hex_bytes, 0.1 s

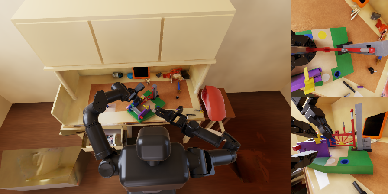R 73 1135 618, -77 32 56, 19 94 -29, 35. L -51 1143 724, 40 87 28, 58 0 -82, 7. Camera 1249, -1 83 55, 100 1 0

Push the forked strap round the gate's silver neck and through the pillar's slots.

8667FD7DD71B89C8B39F5800800800800800800FFF
